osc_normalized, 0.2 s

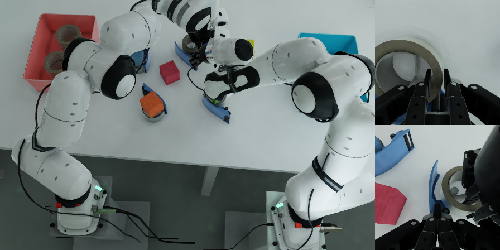R 554 26 73, 44 49 -76, 75 -66 0, 0. L 610 -6 38, -1 0 -100, -49 -87 0, 21. Camera -246 -4 1195, 40 2 -92, 8 -100 1

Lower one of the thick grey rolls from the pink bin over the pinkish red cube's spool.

[0.005, -0.001, 0.000, 0.000, 0.000, 0.000, 1.00, 0.003, -0.004, 0.001, 0.000, 0.000, 0.000, 0.51]
